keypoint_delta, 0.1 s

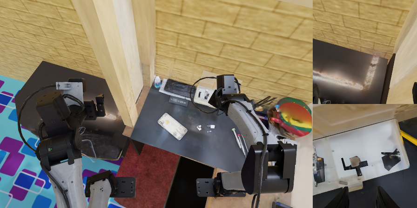R 289 779 368, 22 88 43, 85 4 -52, 29. L -237 568 287, 1 55 83, 100 -1 0, 98. Camera 868, 0 91 42, 100 1 0

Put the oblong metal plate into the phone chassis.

R492477491510494506488505495 L500500500500500500500500500
